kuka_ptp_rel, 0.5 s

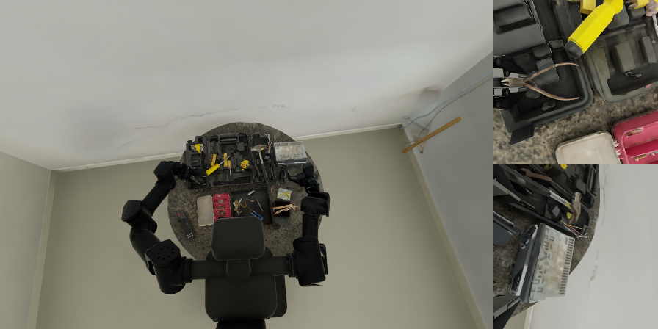R joints 11 -10 -14 -116 8 47 36, 459 -324 157, 78 23 -59, 29 -96 0, 107. L joints -43 44 -66 -67 -15 4 -66, 465 293 51, -4 -17 -98, -97 24 0, 12. Camera 71 -38 1400, 33 0 -95, -5 -100 -1

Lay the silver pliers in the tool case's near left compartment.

L: PTP_REL {A1 -0.03, A2 -0.98, A3 -0.24, A4 2.71, A5 -0.02, A6 -1.74, A7 0.90}
L: GRIP(22.8)
